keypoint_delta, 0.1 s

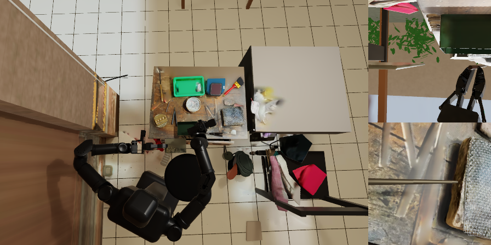R 164 1415 243, 40 86 30, 37 15 -92, 9. L -137 1433 86, 100 0 3, 0 -100 0, 4. Camera 1499, 0 98 18, 100 0 0

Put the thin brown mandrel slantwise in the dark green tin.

R500487484469504511473501534 L500500500500505500500496500
